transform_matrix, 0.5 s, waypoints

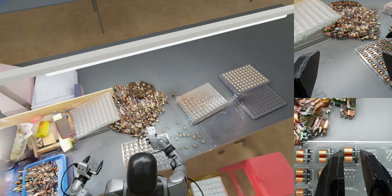R 339 -39 26, 49 12 -86, 23 -97 0, 20. L 159 285 182, 90 -35 -25, -34 -94 9, 80. Camera -87 -10 1133, 57 0 -82, -1 -100 -1
right matrix: 0.839 0.233 0.492 0.339 0.202 -0.972 0.116 -0.039 0.506 0.002 -0.863 0.026; gripper: 0.020
left matrix: 0.270 -0.337 0.902 0.159 -0.002 -0.937 -0.349 0.285 0.963 0.093 -0.254 0.182; gripper: 0.080

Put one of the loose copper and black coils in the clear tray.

right matrix: 0.845 0.229 0.483 0.335 0.200 -0.973 0.111 -0.041 0.496 0.003 -0.868 0.021; gripper: 0.000
left matrix: 0.270 -0.337 0.902 0.159 -0.002 -0.937 -0.349 0.285 0.963 0.092 -0.254 0.182
